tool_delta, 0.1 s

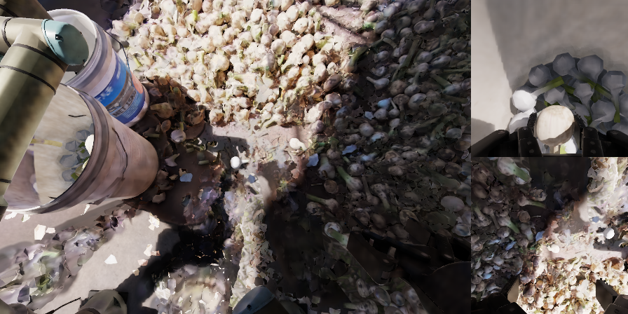R 226 326 -31, 3 87 48, -100 0 6, 88. L -502 583 393, -4 99 -12, -68 6 73, 44. Camera 747, -2 97 23, 100 2 0

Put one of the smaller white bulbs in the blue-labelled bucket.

L519493546507511504460
